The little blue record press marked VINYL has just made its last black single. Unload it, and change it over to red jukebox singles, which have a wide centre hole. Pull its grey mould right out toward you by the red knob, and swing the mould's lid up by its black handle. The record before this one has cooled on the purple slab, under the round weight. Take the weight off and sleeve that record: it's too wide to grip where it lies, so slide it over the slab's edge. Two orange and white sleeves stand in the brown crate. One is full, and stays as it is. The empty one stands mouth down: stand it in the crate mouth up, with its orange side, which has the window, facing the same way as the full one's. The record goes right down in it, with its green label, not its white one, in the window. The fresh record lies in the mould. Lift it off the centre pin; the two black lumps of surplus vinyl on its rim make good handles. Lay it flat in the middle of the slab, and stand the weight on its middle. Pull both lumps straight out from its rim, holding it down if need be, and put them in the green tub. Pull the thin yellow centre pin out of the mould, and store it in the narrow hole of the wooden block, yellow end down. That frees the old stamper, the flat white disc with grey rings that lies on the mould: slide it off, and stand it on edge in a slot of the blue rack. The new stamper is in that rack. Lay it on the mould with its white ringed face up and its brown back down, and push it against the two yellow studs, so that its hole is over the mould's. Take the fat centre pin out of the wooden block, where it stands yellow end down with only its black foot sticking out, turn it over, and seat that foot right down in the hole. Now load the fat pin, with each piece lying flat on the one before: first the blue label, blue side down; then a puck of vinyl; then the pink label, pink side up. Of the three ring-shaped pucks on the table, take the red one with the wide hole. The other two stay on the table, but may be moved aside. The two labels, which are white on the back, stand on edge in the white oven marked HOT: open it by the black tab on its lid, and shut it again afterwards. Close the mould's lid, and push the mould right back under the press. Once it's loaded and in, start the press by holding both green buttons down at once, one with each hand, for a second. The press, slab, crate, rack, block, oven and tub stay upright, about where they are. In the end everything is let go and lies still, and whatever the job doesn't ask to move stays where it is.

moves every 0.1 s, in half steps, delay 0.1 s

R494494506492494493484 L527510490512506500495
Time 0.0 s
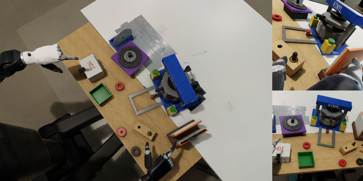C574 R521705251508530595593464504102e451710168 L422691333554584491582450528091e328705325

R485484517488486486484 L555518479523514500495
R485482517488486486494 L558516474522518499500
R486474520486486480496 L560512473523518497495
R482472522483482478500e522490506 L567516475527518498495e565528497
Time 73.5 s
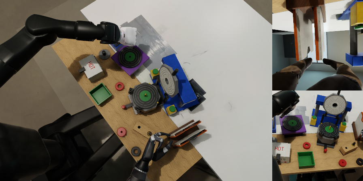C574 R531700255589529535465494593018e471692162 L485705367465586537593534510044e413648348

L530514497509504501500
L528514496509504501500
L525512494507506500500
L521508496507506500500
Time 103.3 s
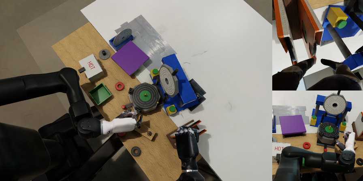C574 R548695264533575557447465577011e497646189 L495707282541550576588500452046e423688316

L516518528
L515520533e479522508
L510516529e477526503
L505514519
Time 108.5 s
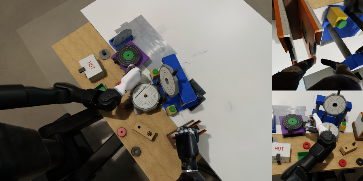C574 R548695264533575557447465577011e497646189 L492711337481547586597497523025e414703305

L512510503500494504490
L511508504500494504490
L510506503
L506500501
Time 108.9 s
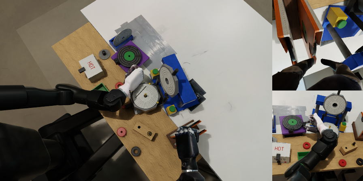C574 R548695264533575557447465577011e497646189 L493713338476547585596501527025e417701303

hold
hold
hold
hold
L502508501
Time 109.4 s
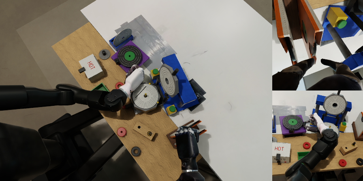C574 R548695264533575557447465577011e497646189 L494713338476547585596501527025e418700303

L502518501
L500520500
L497516501
L498510499
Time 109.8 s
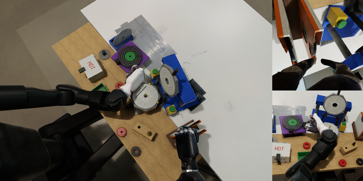C574 R548695264533575557447465577011e497646189 L494715338476547585596500527025e418701302

L500506500
L500504500502500501527
L500502500500500500527
L498502499500500500517
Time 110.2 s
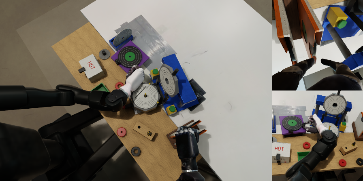C574 R548695264533575557447465577011e497646189 L494715339476547585596500527039e418701302

L499502497500500500505
hold
hold
hold
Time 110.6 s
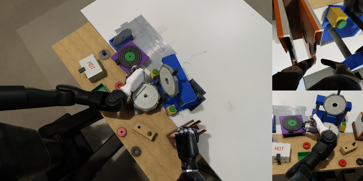C574 R548695264533575557447465577011e497646189 L494715338476547585596500527041e418701302

L504488481
L509474458
L483466474498504496500
L456460499495510490500
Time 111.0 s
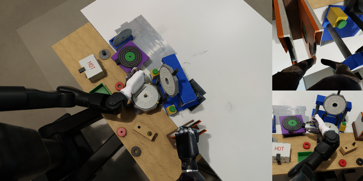C574 R548695264533575557447465577011e497646189 L495711332479547585597498525041e417702301

L452480518495506492500
L443494536494504494500
L441486537493510491500
L437478544494510487500
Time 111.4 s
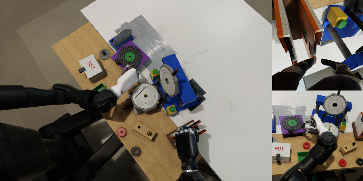C574 R548695264533575557447465577011e497646189 L486706336488553584598492519041e408706307

L436480553492514486500e426528549
L441476556489518484500e421520558
L452482548491512488500
L460478551491514488500
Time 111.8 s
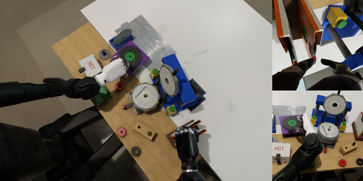C574 R548695264533575557447465577011e497646189 L476701345502559581598482510041e396710317

L467474550484522484500
L464472556478518487500e433470593
L461478561475512492500e439456599
L468476553473510498500
